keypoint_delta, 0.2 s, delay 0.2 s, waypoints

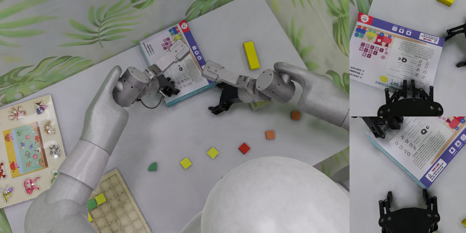R 130 1108 355, -47 86 17, 34 -1 94, 71. L -17 1073 391, 36 85 37, 71 1 -71, 9. Camera 1124, 0 97 26, 100 0 0

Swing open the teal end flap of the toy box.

R497501510500501499500501499 L500509494499502494492502500
